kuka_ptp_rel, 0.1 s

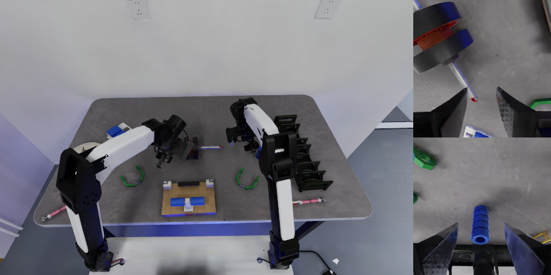R joints 14 129 116 -80 18 -80, 431 -264 91, 0 -33 -95, 100 4 -1, 53. L joints -35 109 91 -54 -15 82, 376 91 126, 37 4 -93, -84 43 -32, 35. Camera -126 -53 815, 64 -1 -76, -1 -100 0

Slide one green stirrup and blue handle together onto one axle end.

R: PTP_REL {A1 0.06, A2 -0.01, A3 -1.27, A4 0.92, A5 2.39, A6 0.08}
R: GRIP(54.4)
L: PTP_REL {A1 0.40, A2 -0.61, A3 -1.01, A4 0.15, A5 0.41, A6 -3.77}
L: GRIP(35.8)
